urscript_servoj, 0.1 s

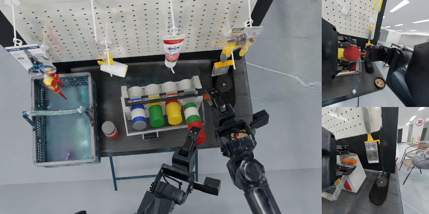R joints -22 -19 25 -71 -120 2 -19, 640 -170 176, 86 31 -41, -42 -5 -91, 34. L joints -33 14 -76 -100 -40 53 -12, 502 -108 235, 83 -43 -36, -42 -5 -90, 44. Camera 280 4 1603, 22 -1 -97, -4 -100 0
servoj([-0.3784, -0.3325, 0.4294, -1.2404, -2.0883, 0.0434, -0.3270]) # right
rq_move(173) # right
servoj([-0.5732, 0.2446, -1.3198, -1.7414, -0.6944, 0.9286, -0.2084]) # left
rq_move(150) # left

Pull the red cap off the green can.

servoj([-0.3919, -0.3592, 0.4809, -1.2459, -2.1303, 0.0121, -0.3146]) # right
rq_move(168) # right
servoj([-0.5561, 0.2752, -1.3644, -1.8823, -0.7499, 1.0331, -0.2726]) # left
rq_move(255) # left
